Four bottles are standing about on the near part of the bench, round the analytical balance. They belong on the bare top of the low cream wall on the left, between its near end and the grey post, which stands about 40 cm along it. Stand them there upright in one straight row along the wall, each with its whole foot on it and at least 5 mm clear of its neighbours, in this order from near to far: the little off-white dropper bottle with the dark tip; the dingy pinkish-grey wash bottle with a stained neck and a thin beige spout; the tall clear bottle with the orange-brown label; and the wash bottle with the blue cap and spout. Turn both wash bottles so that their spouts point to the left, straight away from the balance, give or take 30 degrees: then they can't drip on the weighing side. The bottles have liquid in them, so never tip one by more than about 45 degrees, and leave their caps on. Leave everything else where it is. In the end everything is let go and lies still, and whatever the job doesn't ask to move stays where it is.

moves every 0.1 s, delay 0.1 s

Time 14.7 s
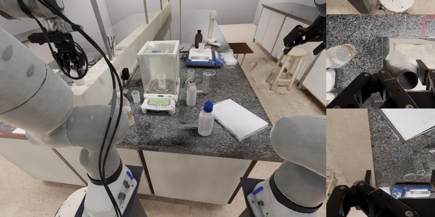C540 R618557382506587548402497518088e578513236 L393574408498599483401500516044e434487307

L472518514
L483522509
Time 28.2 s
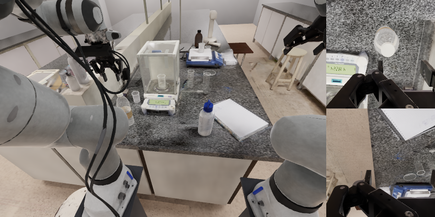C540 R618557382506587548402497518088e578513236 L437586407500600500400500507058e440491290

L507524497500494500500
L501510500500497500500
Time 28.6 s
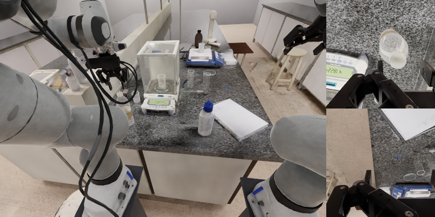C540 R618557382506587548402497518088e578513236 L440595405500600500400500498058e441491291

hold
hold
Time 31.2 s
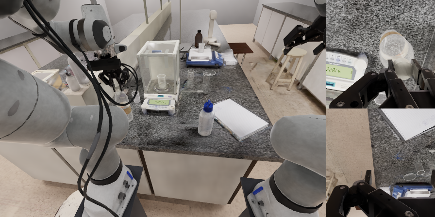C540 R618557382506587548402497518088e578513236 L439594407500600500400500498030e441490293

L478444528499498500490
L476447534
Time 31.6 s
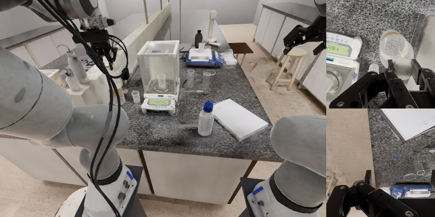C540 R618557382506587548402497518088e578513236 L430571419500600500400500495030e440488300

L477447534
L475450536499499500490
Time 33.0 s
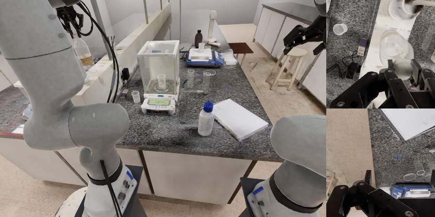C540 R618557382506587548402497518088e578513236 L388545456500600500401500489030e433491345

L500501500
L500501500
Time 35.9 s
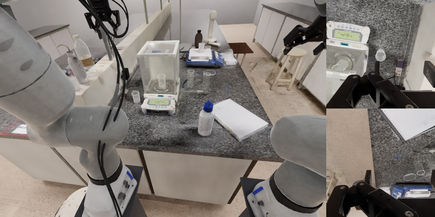C540 R618557382506587548402497518088e578513236 L440545431500600495400500503067e440486315

L556523475498504500500
L557523474499504500500
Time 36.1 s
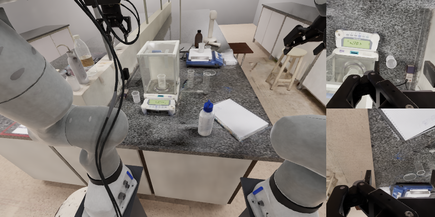C540 R618557382506587548402497518088e578513236 L452550426499600493400500507067e441486311

L556523474499505500500
L556523474499505500500
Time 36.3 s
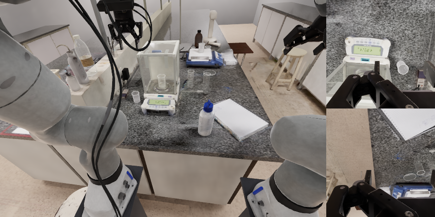C540 R618557382506587548402497518088e578513236 L464555420499600492401500511067e441487308

L556523475498504500500
L556523474498504500500
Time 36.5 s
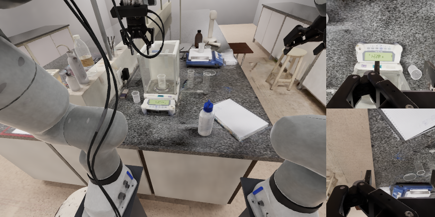C540 R618557382506587548402497518088e578513236 L476560414498600490401500515067e442487306

L557523475498504500500
L556523475498504500500
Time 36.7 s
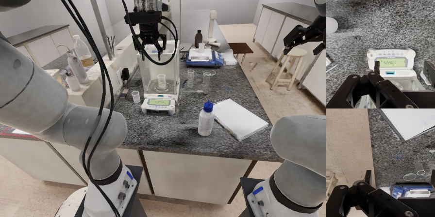C540 R618557382506587548402497518088e578513236 L488565408497599489402500519067e443487306

L556524476498504500500
L557524476498504500500
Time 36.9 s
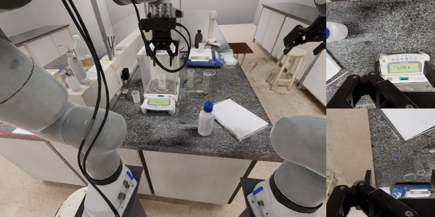C540 R618557382506587548402497518088e578513236 L500570403497599487403500522067e444487307

L557525476499504500500
L557525476499504500500
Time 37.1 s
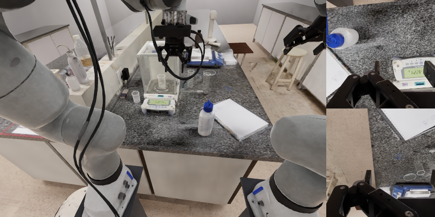C540 R618557382506587548402497518088e578513236 L512576397496599486403500526067e446486310

L556525475498503500500
L556525476498503501500
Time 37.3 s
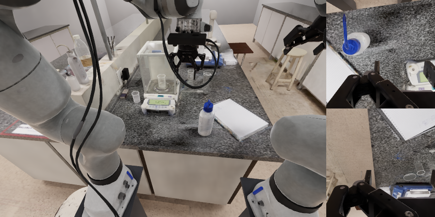C540 R618557382506587548402497518088e578513236 L524581391495599486404500529067e449486314

L549525481
L542524483499501500500
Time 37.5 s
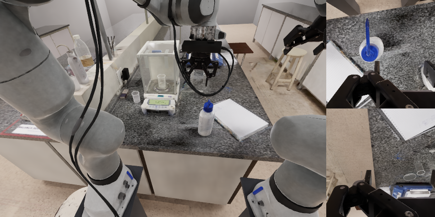C540 R618557382506587548402497518088e578513236 L536587386495599484405500532067e452487320

L526520490
L517516495500501500500
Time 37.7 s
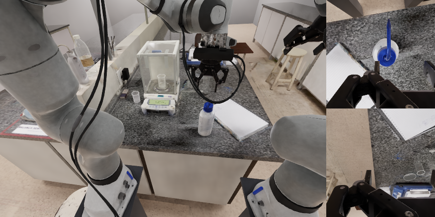C540 R618557382506587548402497518088e578513236 L543592382495598483405500533067e456487325

L507508499
L503501499
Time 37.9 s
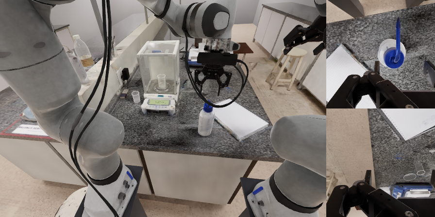C540 R618557382506587548402497518088e578513236 L546595382494598483406500533067e457488327

L500498501
hold
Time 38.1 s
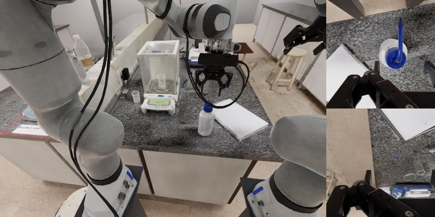C540 R618557382506587548402497518088e578513236 L547595382494599484406500534067e457488327

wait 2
L500508500
L500516500
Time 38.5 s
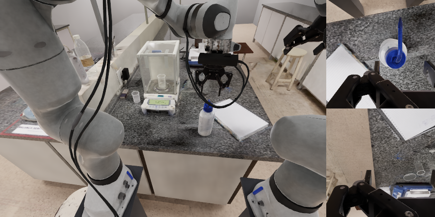C540 R618557382506587548402497518088e578513236 L546596382494598484406500533067e457488327

L501528500
L502533500
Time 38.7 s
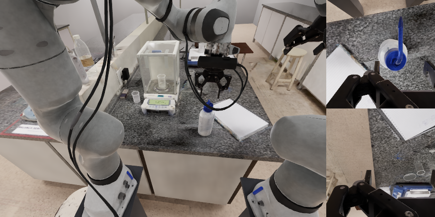C540 R618557382506587548402497518088e578513236 L546600382494598483406500533067e458488329

L501531500
L501527501
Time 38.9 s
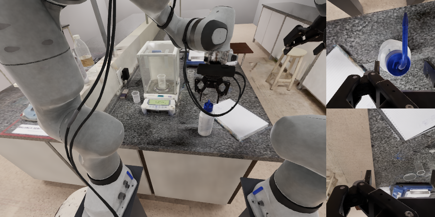C540 R618557382506587548402497518088e578513236 L546607381494598483406500533067e460489332

L501518500
L501514500
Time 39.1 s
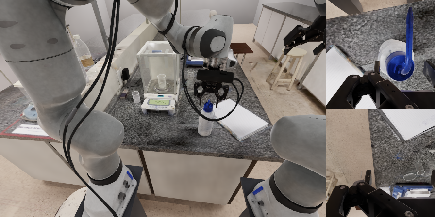C540 R618557382506587548402497518088e578513236 L546612382494598483406500533067e461490334

L501507500
L500502500
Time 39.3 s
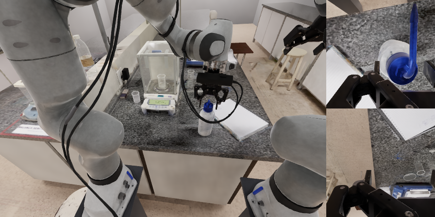C540 R618557382506587548402497518088e578513236 L546614381494598483406500533067e462490336

hold
hold
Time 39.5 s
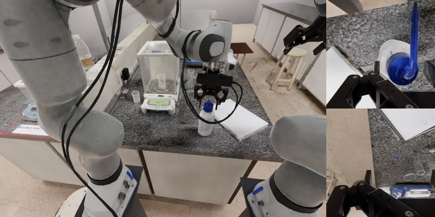C540 R618557382506587548402497518088e578513236 L546614382494598484406500533067e462490336

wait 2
L500500500500500500460
L500500500500500500460
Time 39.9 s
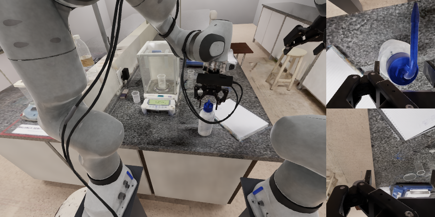C540 R618557382506587548402497518088e578513236 L546614382494598484406500533065e462490336

L500500500500500500460
L500500500500500500460
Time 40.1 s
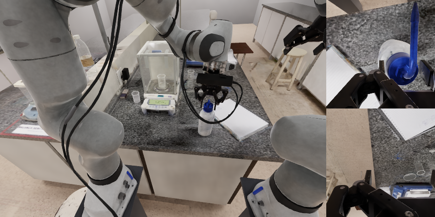C540 R618557382506587548402497518088e578513236 L546614382494598484406500533050e462490336

L500500500500500500460
L500500500500500500460
